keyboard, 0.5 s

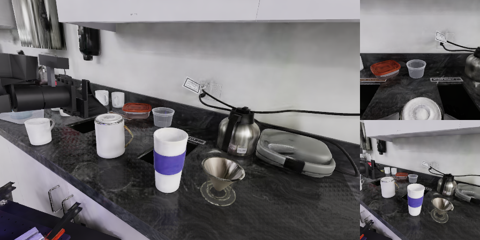R -247 174 528, 54 7 84, 84 0 -55, 73. Camera 348, 3 34 94, 100 -8 0

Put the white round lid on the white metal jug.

> d10 r1 s7 i1 e1 j1
